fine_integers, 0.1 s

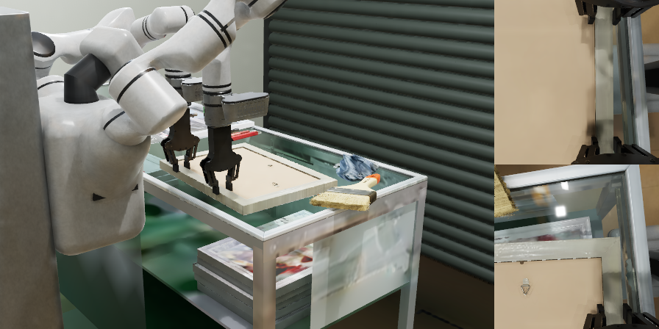R 252 -94 31, 4 0 -100, -99 9 -4, 28. L 262 78 31, 0 0 -100, -100 7 0, 25. Camera -479 -1073 494, 60 73 -32, 77 -63 0
25155,-9375,3109,-20958,22967,-462,2768,26207,7780,3123,21428,-22967,10,2465

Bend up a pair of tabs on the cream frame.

24957,-9497,3082,-20671,22203,-1673,4059,26152,7755,3198,21426,-22969,14,1642
